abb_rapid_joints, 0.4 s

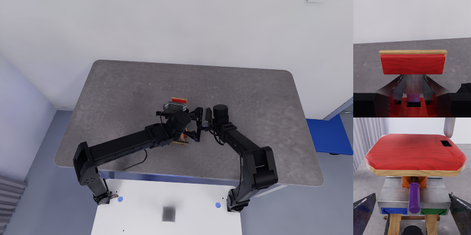R joints 15 94 52 8 -65 -32, 328 -55 166, 11 96 -24, 99 -11 0, 86. L joints -56 99 83 -12 -48 -21, 366 -27 268, 94 -9 -33, -10 -99 -1, 22. Camera -108 -41 973, 50 3 -86, 5 -100 0
T_ROB_R: MoveAbsJ [14.8,93.9,52.3,8.0,-64.7,-32.4], vmax, fine, tool0;
T_ROB_R: g_MoveTo 85.8;
T_ROB_L: MoveAbsJ [-55.9,99.4,82.7,-12.1,-48.4,-21.2], vmax, fine, tool0;
T_ROB_L: g_MoveTo 21.6;

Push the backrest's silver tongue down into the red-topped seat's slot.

T_ROB_R: MoveAbsJ [16.3,94.9,52.8,10.3,-63.4,-30.6], vmax, fine, tool0;
T_ROB_R: g_MoveTo 45.9;
T_ROB_L: g_MoveTo 0.0;
